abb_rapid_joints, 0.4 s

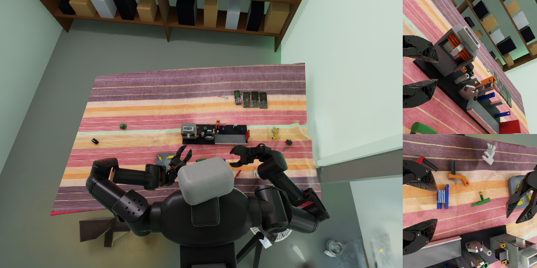R joints 19 -48 6 -142 13 45 71, 262 -168 130, 6 52 -85, 99 -13 -1, 54. L joints -64 55 -130 -121 39 0 58, 347 88 92, 79 -44 -43, -61 -67 -43, 32. Camera 66 0 1286, 30 0 -96, -5 -100 -2
T_ROB_R: MoveAbsJ [19.5,-48.1,6.3,-142.2,13.3,45.2,70.9], vmax, fine, tool0;
T_ROB_R: g_MoveTo 54.4;
T_ROB_L: MoveAbsJ [-63.6,54.9,-129.9,-121.5,38.8,-0.4,57.6], vmax, fine, tool0;
T_ROB_L: g_MoveTo 32.2;

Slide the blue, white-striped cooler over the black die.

T_ROB_R: MoveAbsJ [24.6,-48.3,2.5,-142.4,12.9,42.4,70.0], vmax, fine, tool0;
T_ROB_R: g_MoveTo 55.3;
T_ROB_L: g_MoveTo 33.1;
